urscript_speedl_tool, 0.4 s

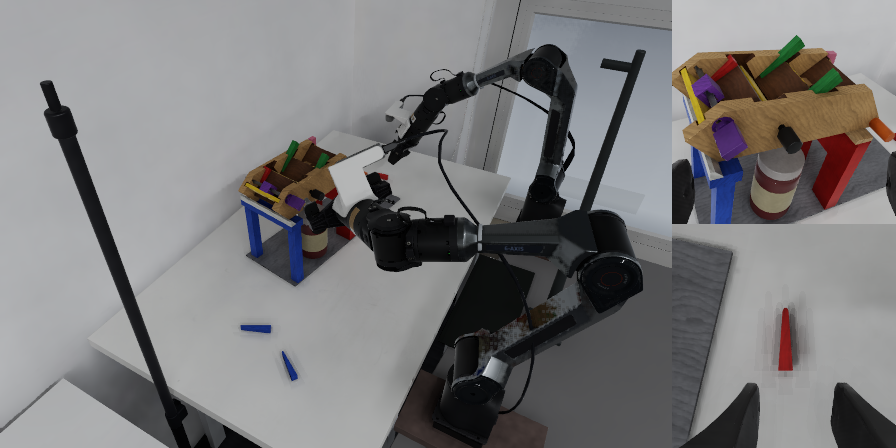R 170 693 1159, -39 90 21, 45 -1 89, 33. L -2 479 676, -36 28 89, 88 -21 43, 88. Camera 775, 0 63 78, 100 0 0

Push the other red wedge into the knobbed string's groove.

speedl(in_tool([0.000, 0.000, -0.001, 0.01, 0.00, -0.01]), a=5) # right
rq_move(162) # right
speedl(in_tool([0.000, 0.000, 0.000, 0.00, 0.00, 0.00]), a=5) # left
rq_move(1) # left
